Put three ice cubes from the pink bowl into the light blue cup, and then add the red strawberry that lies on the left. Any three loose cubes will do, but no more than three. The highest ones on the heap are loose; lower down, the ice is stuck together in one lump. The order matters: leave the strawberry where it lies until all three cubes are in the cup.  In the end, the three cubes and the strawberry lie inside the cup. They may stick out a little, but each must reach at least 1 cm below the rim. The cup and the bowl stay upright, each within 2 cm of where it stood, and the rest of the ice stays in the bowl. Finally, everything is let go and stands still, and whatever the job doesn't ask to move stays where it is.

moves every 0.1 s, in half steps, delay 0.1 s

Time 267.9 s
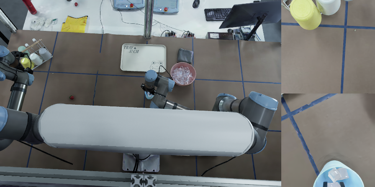C569 R519890403500600500588500453023 L300851417499600496600501502088

R502510500
R504510500
R504512500
R504508500498502500514
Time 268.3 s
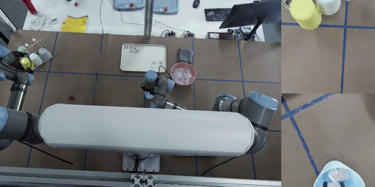C569 R519891403500600500588500453023 L300851417499600496600501502088

R504506500498502500508
R502504500498502500508
R502502502500500500508
R502502502500500500505
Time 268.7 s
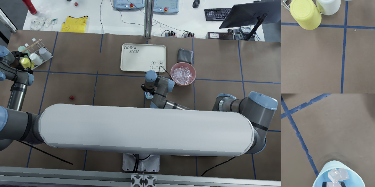C569 R519892403500600500588500452029 L300851417499600496600501502088

R502500504
hold
hold
hold
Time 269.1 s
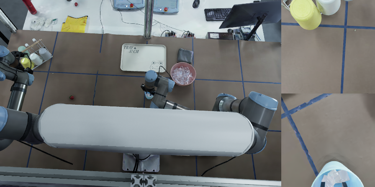C569 R520892403500600500588500452031 L300851417499600496600501502088

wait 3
R500482498
R500462498
R510430498500500500540
R520402497500500500540
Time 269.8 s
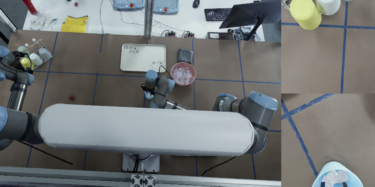C569 R520890403500600500588499452031 L300851417499600496600501502088

R556386495500500500540
R590380494500500500540
R618378492500500500540
R636380492500500500529
